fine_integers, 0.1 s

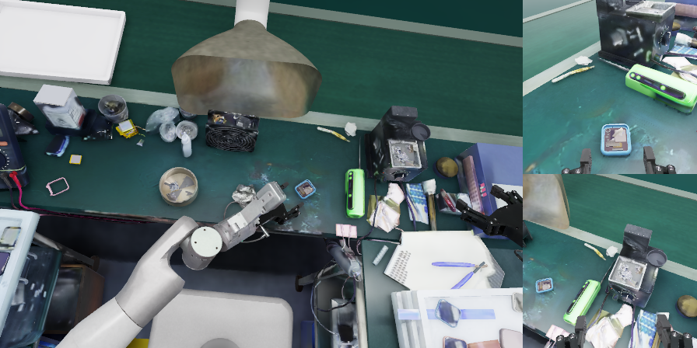R 359 -424 289, 75 33 -58, 42 -91 2, 70. L 413 -124 51, 59 -73 -34, -78 -63 0, 52. Camera 148 15 847, 37 -8 -93, 6 -99 11
35938,-42404,28896,-25748,-5714,-13433,7000,41304,-12416,5129,20164,-9628,14157,5231

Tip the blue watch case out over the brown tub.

35938,-42404,28896,-25748,-5714,-13432,7000,42342,-13665,3955,20115,-9696,14123,5204
